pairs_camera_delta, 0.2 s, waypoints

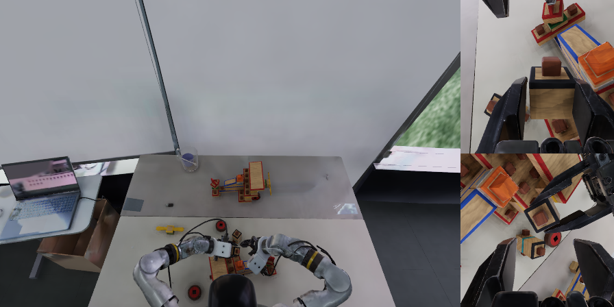R 62 357 903, -58 35 73, -68 -71 -20, 45. L 17 383 944, 81 31 49, -15 93 -35, 31. Camera 1086, -2 -65 -76

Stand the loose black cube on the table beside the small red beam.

R: position x=-8 y=+0 z=+6 rotation rx=+14.0 ry=-4.9 rz=-8.6 grip=+1 | L: position x=+3 y=-15 z=-3 rotation rx=+2.0 ry=+0.5 rz=-2.3 grip=-31
